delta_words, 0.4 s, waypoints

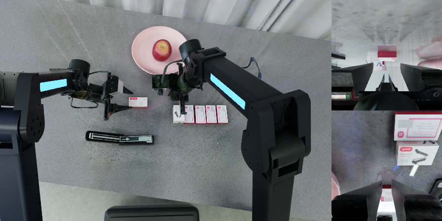R 58 652 280, -37 93 -1, 1 0 -100, 14. L -89 686 277, 88 48 1, -2 1 100, 53. Camera 715, 6 94 33, 100 -6 0

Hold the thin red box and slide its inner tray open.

R right 0 tipaway 0 close 1 L right 7 down 17 away 1 tipaway 0 close 11
